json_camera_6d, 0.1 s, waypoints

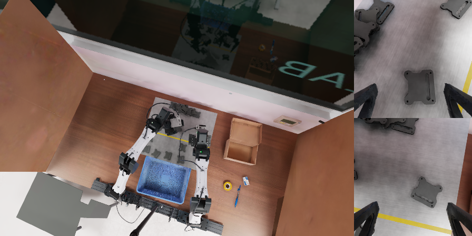R 138 115 1296, 5 -26 96, 100 5 -3, 85. L -2 50 1346, 60 11 80, 16 95 -25, 80. Camera 1475, -1 -27 -96
{"right": {"position": [0.138, 0.115, 1.296], "rotation": [0.041, -0.963, -0.265, 0.998, 0.052, -0.035], "gripper": 0.085}, "left": {"position": [-0.002, 0.050, 1.346], "rotation": [0.786, -0.279, -0.552, 0.163, 0.954, -0.251], "gripper": 0.080}}

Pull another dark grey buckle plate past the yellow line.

{"right": {"position": [0.162, 0.095, 1.280], "rotation": [0.303, -0.889, -0.342, 0.930, 0.354, -0.097], "gripper": 0.085}, "left": {"position": [-0.001, 0.065, 1.361], "rotation": [0.796, -0.315, -0.517, 0.184, 0.939, -0.289], "gripper": 0.080}}
